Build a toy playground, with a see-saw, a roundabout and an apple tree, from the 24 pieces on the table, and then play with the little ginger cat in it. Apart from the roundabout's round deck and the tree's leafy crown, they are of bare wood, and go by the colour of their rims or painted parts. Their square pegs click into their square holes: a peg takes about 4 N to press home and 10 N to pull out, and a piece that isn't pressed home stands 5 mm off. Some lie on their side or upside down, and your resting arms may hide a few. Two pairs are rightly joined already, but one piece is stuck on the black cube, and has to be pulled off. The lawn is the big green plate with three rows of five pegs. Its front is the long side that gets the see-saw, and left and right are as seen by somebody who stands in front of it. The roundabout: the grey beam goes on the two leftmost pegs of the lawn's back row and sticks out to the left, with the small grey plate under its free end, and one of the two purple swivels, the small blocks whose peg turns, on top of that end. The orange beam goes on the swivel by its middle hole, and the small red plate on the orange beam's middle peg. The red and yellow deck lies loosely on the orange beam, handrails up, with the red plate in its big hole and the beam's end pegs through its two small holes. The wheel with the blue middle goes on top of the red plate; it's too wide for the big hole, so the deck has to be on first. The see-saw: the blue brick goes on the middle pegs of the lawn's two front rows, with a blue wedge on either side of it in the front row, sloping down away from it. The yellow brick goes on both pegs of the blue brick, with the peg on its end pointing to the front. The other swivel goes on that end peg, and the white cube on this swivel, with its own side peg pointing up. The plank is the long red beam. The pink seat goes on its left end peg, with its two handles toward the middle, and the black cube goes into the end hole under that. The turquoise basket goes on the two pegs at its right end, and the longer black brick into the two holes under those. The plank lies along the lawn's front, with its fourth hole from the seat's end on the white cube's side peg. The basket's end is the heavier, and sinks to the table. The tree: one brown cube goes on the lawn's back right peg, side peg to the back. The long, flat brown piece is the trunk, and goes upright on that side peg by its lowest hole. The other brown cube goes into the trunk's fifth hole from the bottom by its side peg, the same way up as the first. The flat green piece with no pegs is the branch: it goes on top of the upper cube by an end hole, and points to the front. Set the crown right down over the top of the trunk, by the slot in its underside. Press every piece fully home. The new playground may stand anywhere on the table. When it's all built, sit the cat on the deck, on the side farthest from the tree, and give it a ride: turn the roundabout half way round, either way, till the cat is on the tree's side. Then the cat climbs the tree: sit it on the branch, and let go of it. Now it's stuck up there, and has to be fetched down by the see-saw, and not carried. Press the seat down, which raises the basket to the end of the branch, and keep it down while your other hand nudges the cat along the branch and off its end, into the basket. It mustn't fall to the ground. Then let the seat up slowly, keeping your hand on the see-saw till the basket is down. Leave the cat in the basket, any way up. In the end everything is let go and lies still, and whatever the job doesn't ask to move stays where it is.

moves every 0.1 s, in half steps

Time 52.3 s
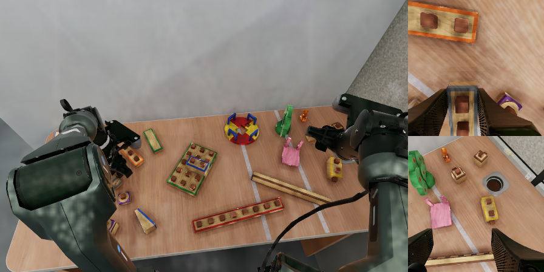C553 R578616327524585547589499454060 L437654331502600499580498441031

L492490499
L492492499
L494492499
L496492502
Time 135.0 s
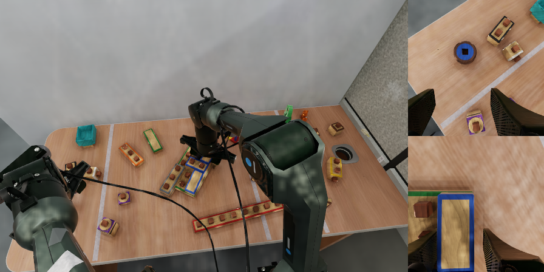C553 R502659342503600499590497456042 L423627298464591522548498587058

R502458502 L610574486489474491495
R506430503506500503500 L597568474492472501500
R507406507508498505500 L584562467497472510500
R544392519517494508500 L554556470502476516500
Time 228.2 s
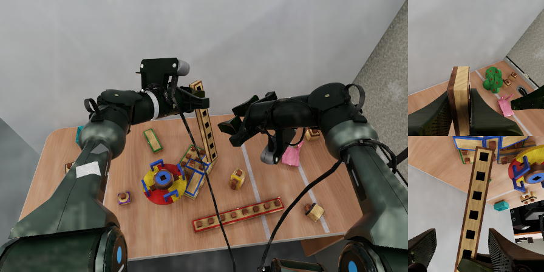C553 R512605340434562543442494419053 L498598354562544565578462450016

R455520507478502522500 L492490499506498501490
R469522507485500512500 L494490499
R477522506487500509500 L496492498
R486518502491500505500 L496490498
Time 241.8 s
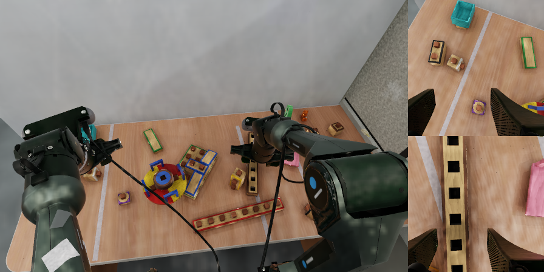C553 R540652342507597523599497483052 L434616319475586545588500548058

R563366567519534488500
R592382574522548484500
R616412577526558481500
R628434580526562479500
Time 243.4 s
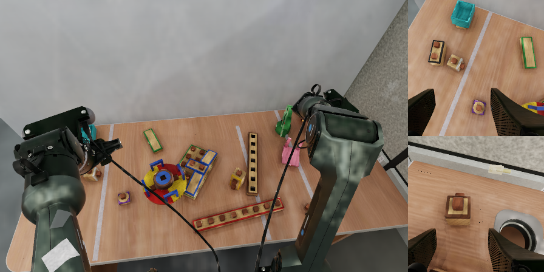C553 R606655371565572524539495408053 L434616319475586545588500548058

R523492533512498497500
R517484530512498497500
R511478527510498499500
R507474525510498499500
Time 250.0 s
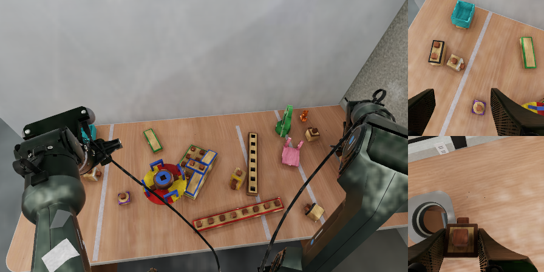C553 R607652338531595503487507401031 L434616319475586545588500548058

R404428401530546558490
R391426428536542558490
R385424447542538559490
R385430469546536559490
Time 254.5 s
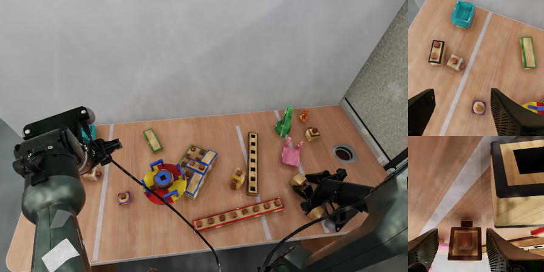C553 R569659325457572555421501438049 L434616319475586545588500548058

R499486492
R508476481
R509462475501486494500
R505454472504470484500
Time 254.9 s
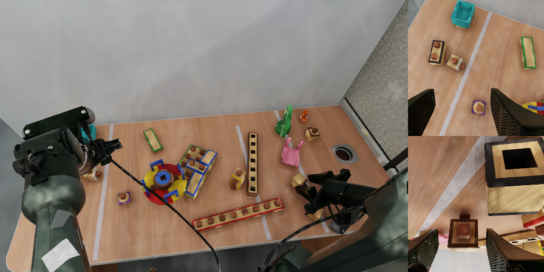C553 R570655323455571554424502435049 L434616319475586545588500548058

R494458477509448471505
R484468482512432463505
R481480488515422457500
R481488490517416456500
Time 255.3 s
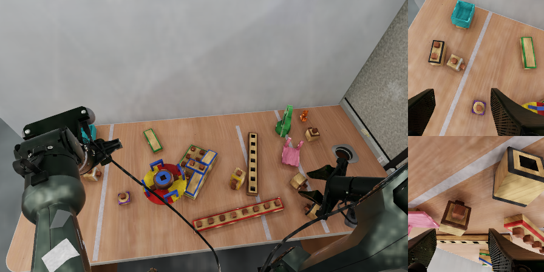C553 R568650320452576543453518414053 L434616319475586545588500548058

R487494491519414458500
R489498493519414458500
R493498493518414460500
R494498495518414460500
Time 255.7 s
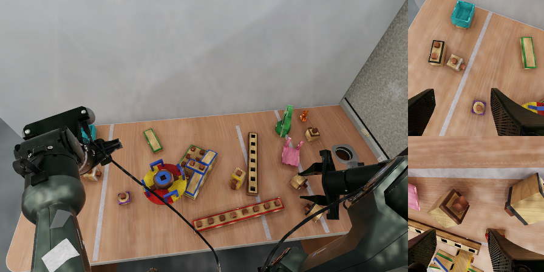C553 R566650319452583527502533405053 L434616319475586545588500548059

R496498496520412460500
R498498498520412460500
R502498500520412462500
R506498503520412462500
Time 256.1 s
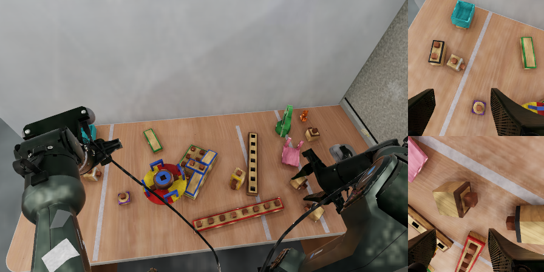C553 R564650317457589514552537423053 L434616319475586545588500548059

R509498507520412462500
R513496511520412462500
R516492518520412464500
R518490522518410466500
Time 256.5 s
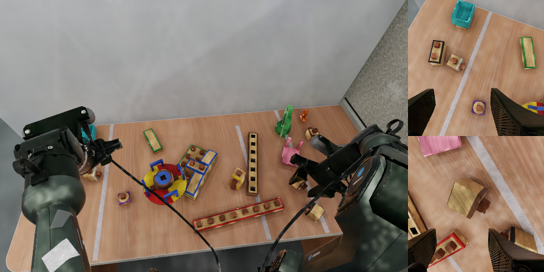C553 R565650318468595503587531461053 L434616319475586545588500548059

R517488524518410466500
R517488526518410468500
R517486528518408468500
R519486530518408468500
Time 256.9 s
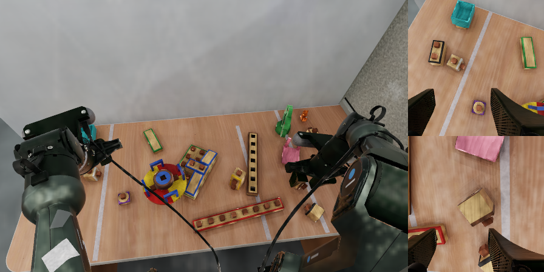C553 R566649320481598496598519510053 L434616319475586545588500548059

R519486532517416470500
R517488532515422473500
R515492532513436477500
R513494532512444479500
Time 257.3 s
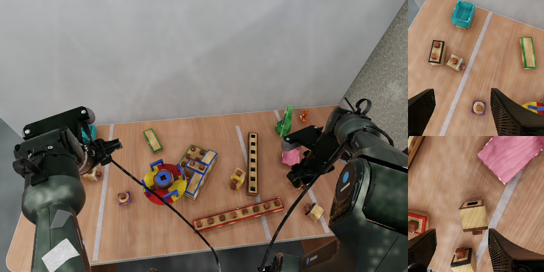C553 R567648322494600495587508549053 L434616319475586545588500548059

R509504527512462485500
R508514523509476489500
R506518517507488493500
R503520508505494494500
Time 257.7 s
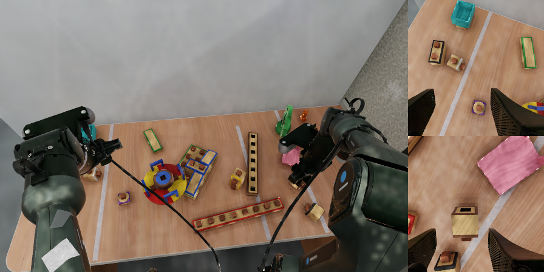C553 R568649325499600498580502560053 L434616319475586545588500548059

R501516506504496496500
R501510506
R501506506
R501506506
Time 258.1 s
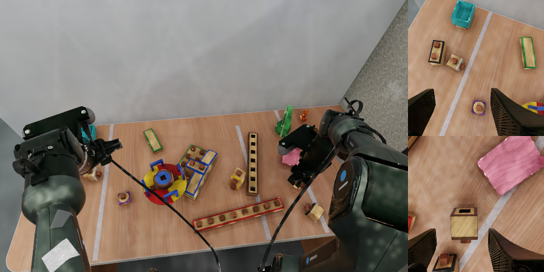C553 R568650325499600499580501560053 L434616319475586545588500548059

R499506506
R499506506
R500504504
hold
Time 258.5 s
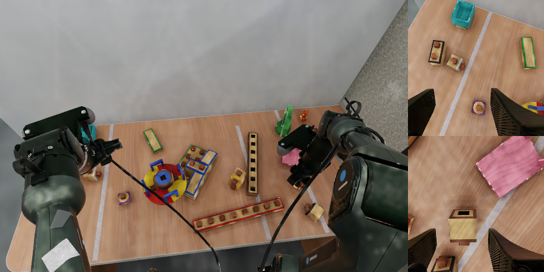C553 R568651325500600500579500561053 L434616319475586545588500548059

hold
hold
hold
R500510500500498500500
R498520500
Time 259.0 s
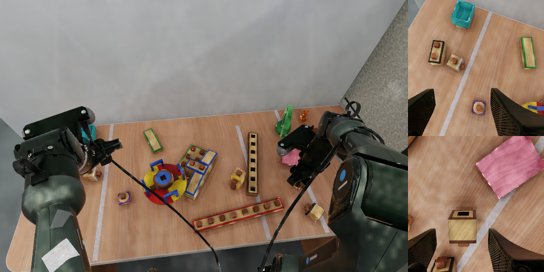C553 R568652325500600500579500561053 L434616319475586545588500548059

R498532502
R498540502
R500538502
R502534502
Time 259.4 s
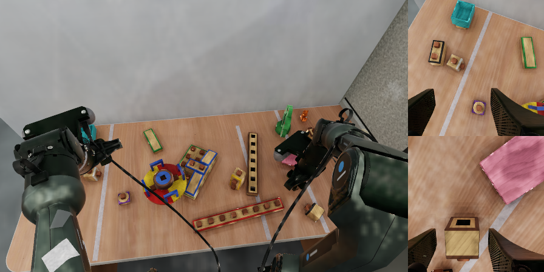C553 R568658325500600500578500562053 L434616319475586545588500548059

R502522502
R502514502
R502506500500500500460
R500504500500500500460
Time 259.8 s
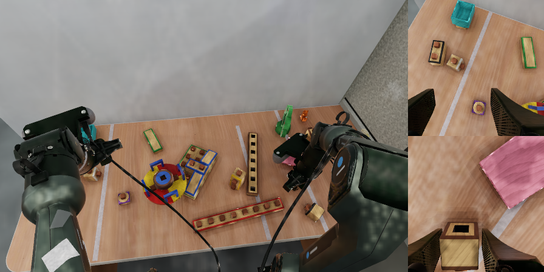C553 R568660326500600500578500562035 L434616319475586545588500548059

R500502500500500500461
R500502498500502500470
R500502498500502500470
R500502500500502500470
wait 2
R500488500
R500474498
R489458507500510500490
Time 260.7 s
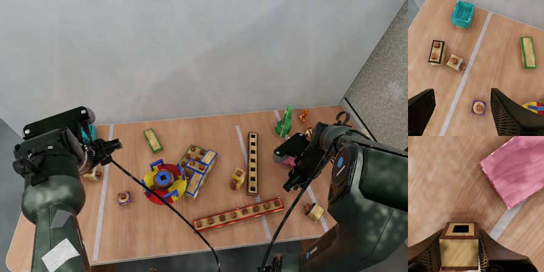C553 R568660325500600500578500562031 L434616319475586545588500548059

R478442516500520500490
R454446531500544500490
R435458543502562502490
R421468546502574502490
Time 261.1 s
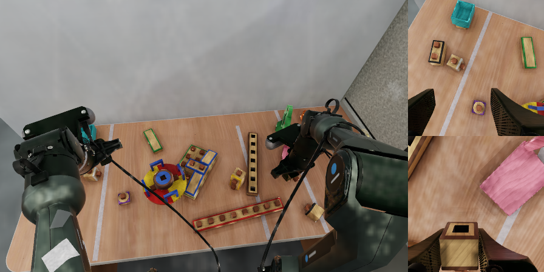C553 R560654330500600500590500543031 L434616319475586545588500548059

R415474543502580502490
R416482533500574502490
R419486527500570502490
R430494518500556502490
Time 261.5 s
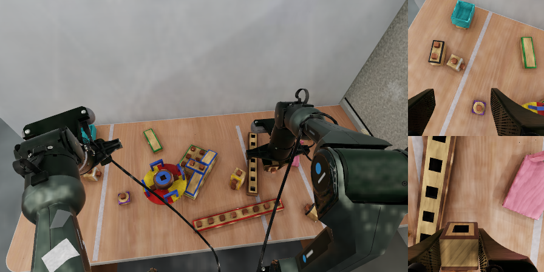C553 R547653335501600500600499506031 L434616319475586545588500548059

R436500515500546502490
R453506509500530502490
R465510508500516502490
R477508506500508502490
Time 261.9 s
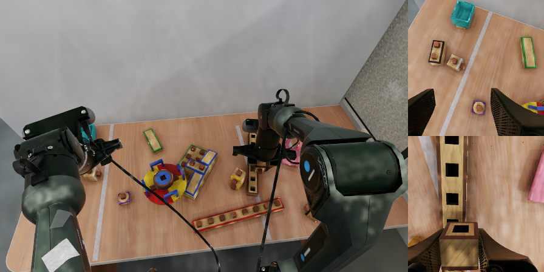C553 R540655335501600498600499491031 L434616319475586545588500548059

R483504506
R489500507
R491496505
R496496504
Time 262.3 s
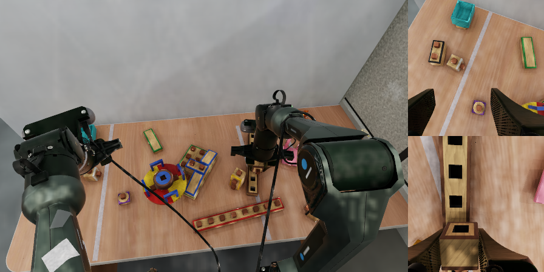C553 R539656336501600499599499490031 L434616319475586545588500548059

R496494504
R496494504
R496494504
R496494504
R498494504
R498496504
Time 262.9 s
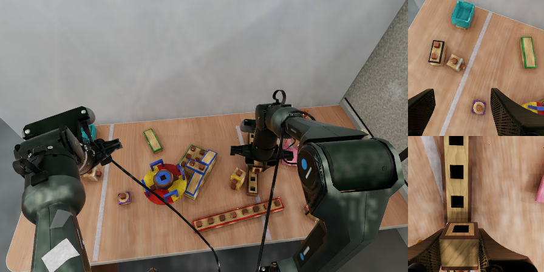C553 R538656336500600499599499489031 L434616319475586545588500548059

R500496502
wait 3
R494498501
R490500501
R490502501
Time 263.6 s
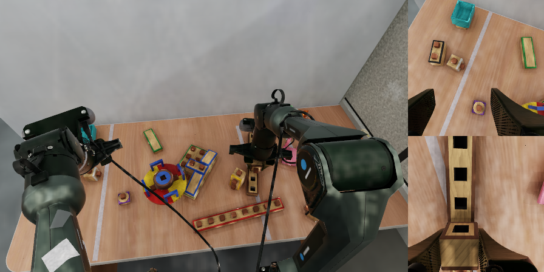C553 R537655337500600499599500489031 L434616319475586545588500548059

R494502499
R496502500
hold
hold
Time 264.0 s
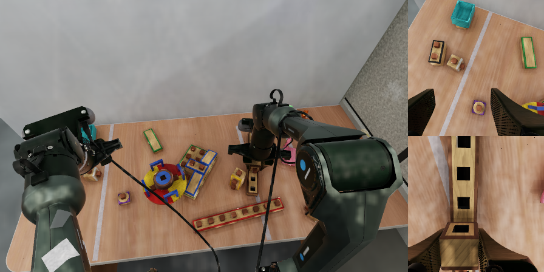C553 R537655337500600499599500489031 L434616319475586545588500548059

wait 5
R500508500
R500512498
R500510498
R500508500
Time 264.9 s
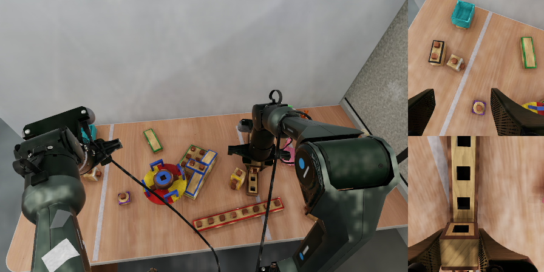C553 R537656337500600499599499489031 L434616319475586545588500548059

R500508498
R500510496
R501512494498502500490
R501514490
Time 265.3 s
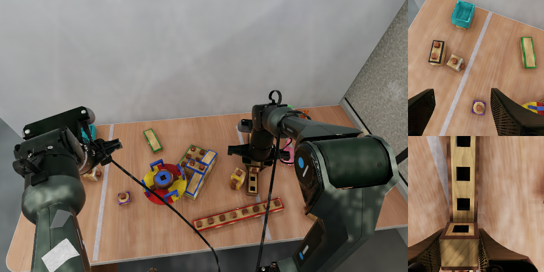C553 R536657337500600499599499488031 L434616319475586545588500548059

R501512490
R501510492
R501508492
R501508492
R501506492
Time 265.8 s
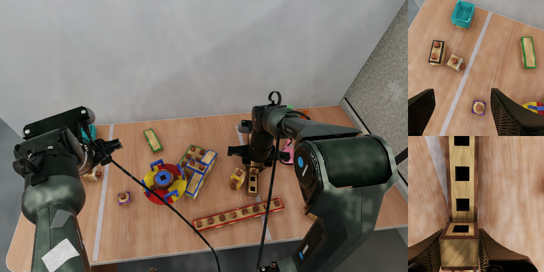C553 R536657336500600499599499488031 L434616319475586545588500548059

R501506492
R501504494
R500504496
R500504496
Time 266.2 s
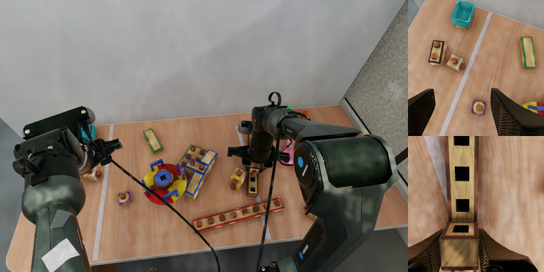C553 R537658336500600499599499488031 L434616319475586545588500548059

R500502496
R500502496
R500502496
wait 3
R500506496
R500512496
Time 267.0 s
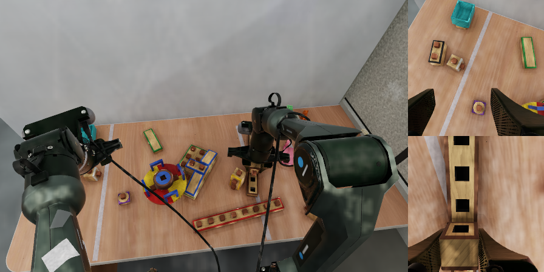C553 R536658336500600499599500488031 L434616319475586545588500548059

R500516496
R501520494
R501518492
R501514494
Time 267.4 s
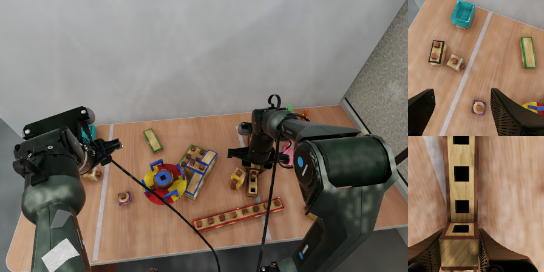C553 R536659336500600500599500488031 L434616319475586545588500548059

R500514496
R500514500
R500504500
R500496502500500500490
hold
hold
R500498504
R500498504
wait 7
R500498502500500500519
R500498502500500500519
R500498502500500500516
R500496504
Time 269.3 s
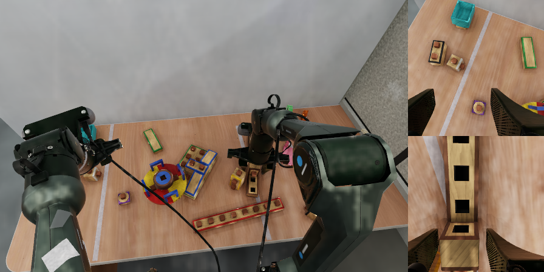C553 R536659336500600499599499488049 L434616319475586545588500548059

R500496504
hold
hold
R500484498
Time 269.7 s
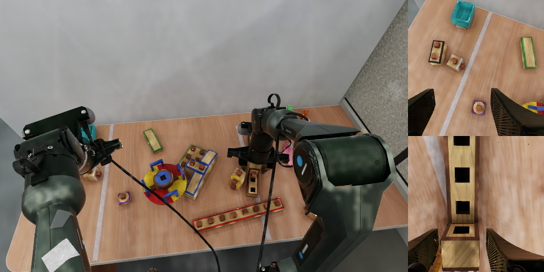C553 R536659336500600499599499488049 L434616319475586545588500548059

R500468498
R502438504504510502500
R505416511508518505500
R512402521513544511505
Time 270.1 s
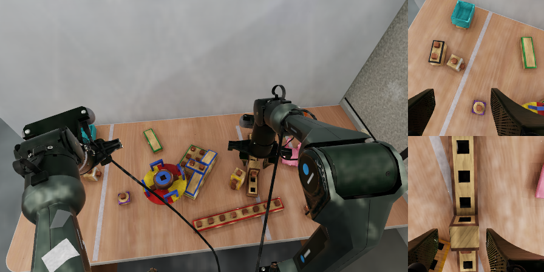C553 R536650337499600501598501482050 L434616319475586545588500548059

R519398528516566518505
R529418533516580522500
R532438536513586526500
R536458536509586525500
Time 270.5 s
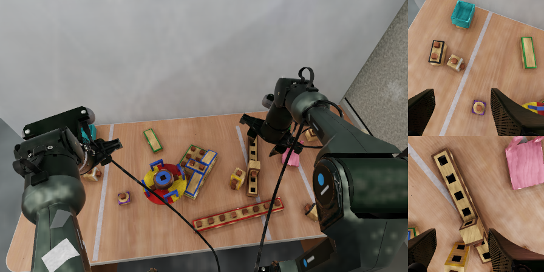C553 R540638343490599511581514444053 L434616319475586545588500548059

R540468537509586525500
R542474537507586527500
R546480539507586527500
R550484542505586527500
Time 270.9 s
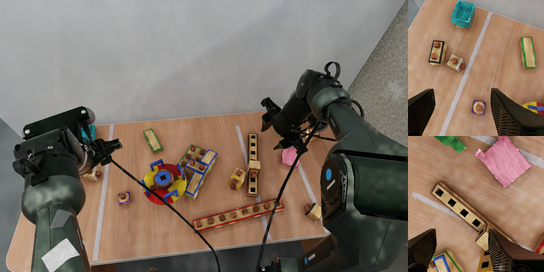C553 R547634348483597519543524413053 L434616319475586545588500548059

R551490546505586527500
R558492544505588527500
R562492543507588529500
R568494540507586531500
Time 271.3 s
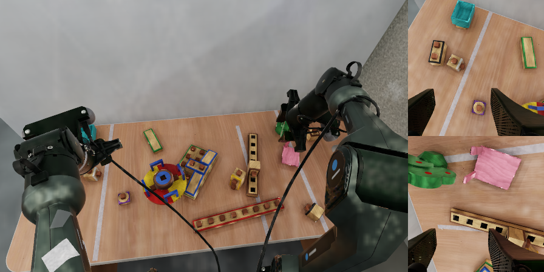C553 R555633354481594529494528404053 L434616319475586545588500548059

R570494538507586531500
R574498538507584531500
R576498537506584533500
R581502535506584533500
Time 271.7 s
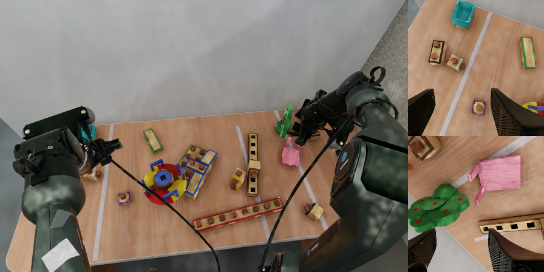C553 R566633359480590539447523419053 L434616319475586545588500548059

R583506533506586533500
R585516531508586535500
R589524530510586535500
R588544522509578531500
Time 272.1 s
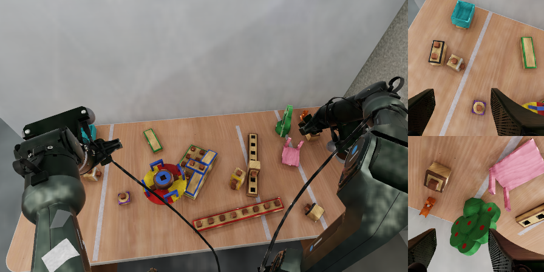C553 R579635364484585550413512453053 L434616319475586545588500548059

R585564511507572529500
R570574506504558523500
R558574504502548516500
R535560508503530508500
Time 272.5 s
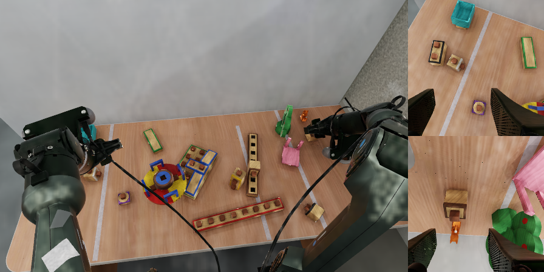C553 R589646366490582556402501481053 L434616319475586545588500548059

R521548512502518504500
R511532509500510502500
R507522507
R508512503
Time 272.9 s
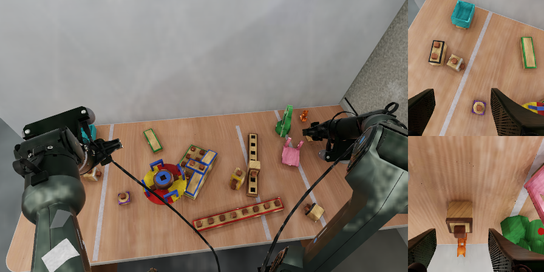C553 R591651367491582556401499487053 L434616319475586545588500548059

R508506503
R506502503
R506500503
R506500503
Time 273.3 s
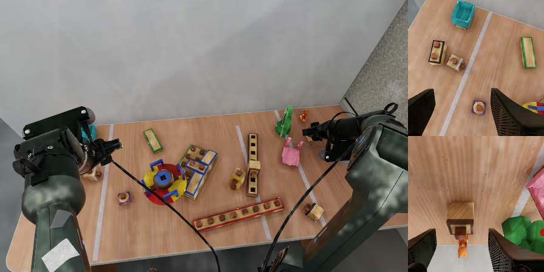C553 R591652367492582556401499488053 L434616319475586545588500548059

R506500503
hold
hold
hold
R502508504502498498500
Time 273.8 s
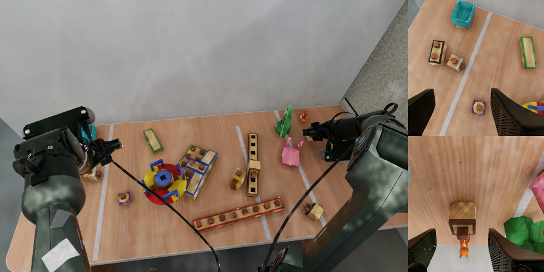C553 R591652368493582556401499488053 L434616319475586545588500548059

R503516506
R500524514
R498530518
R498528520
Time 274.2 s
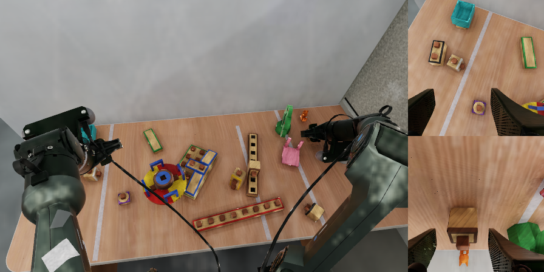C553 R591656370493582557401500488053 L434616319475586545588500548059

R498524520
R498516514
R499510510
R499504506500500500460
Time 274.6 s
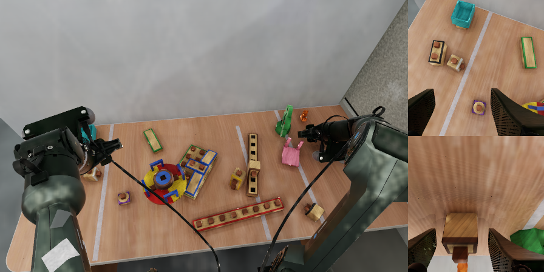C553 R591659372493582557401500488046 L434616319475586545588500548059

R502500504500500500460
R502498502500500500461
R500498500500500500470
R500500500500500500470
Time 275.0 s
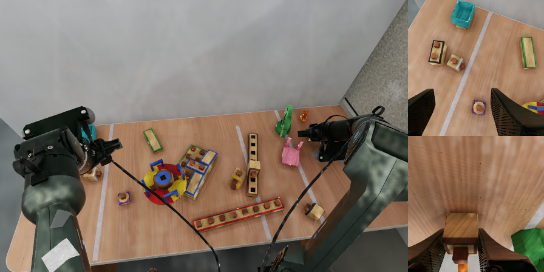C553 R591659372493582557401500488031 L434616319475586545588500548059

R500500500500500500470
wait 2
R500484500
R500468500
R489440505503488492490
R479418508504476482490
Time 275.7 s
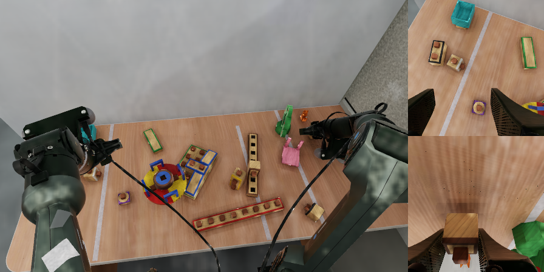C553 R592655373494582557401503486031 L434616319475586545588500548059

R460402514505454468490
R448398516505440458490
R440396512504432448490
R441394508504428444490
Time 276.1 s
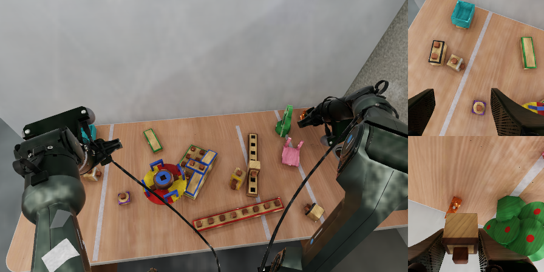C553 R584639376495581558413525457031 L434616319475586545588500548059

R446394500503430440490
R450394497503432436490
R452404495505432434490
R456412495507434434490
